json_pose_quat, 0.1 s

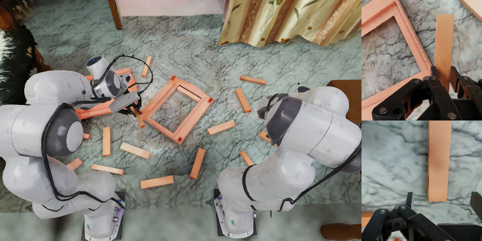R 330 -529 80, -1 0 -100, -78 63 1, 81. L 417 159 136, -17 -36 -92, -41 87 -26, 22. Camera -129 -30 1114, 46 -3 -89, -3 -100 2
{"right": {"position": [0.330, -0.529, 0.080], "rotation": [0.005, 0.432, -0.902, -0.003], "gripper": 0.081}, "left": {"position": [0.417, 0.159, 0.136], "rotation": [0.123, 0.194, -0.960, 0.161], "gripper": 0.022}}

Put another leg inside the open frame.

{"right": {"position": [0.313, -0.540, 0.077], "rotation": [-0.002, 0.436, -0.900, -0.004], "gripper": 0.080}, "left": {"position": [0.449, 0.133, 0.125], "rotation": [0.121, 0.209, -0.961, 0.137], "gripper": 0.000}}
